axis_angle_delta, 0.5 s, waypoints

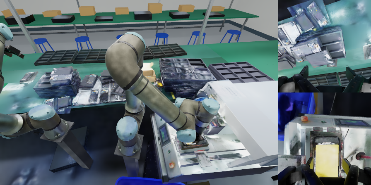R 98 -661 818, 0 0 -100, 95 31 0, 71. L 252 542 1182, 49 1 -87, -2 100 0, 88. Camera -339 -409 1566, 71 15 -69, 20 -98 -1

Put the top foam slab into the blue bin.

right position: 7.2 7.8 6.6; rotation: -1.00 0.08 -0.01 0.2; gripper: 7.1
left position: 0.0 0.0 0.0
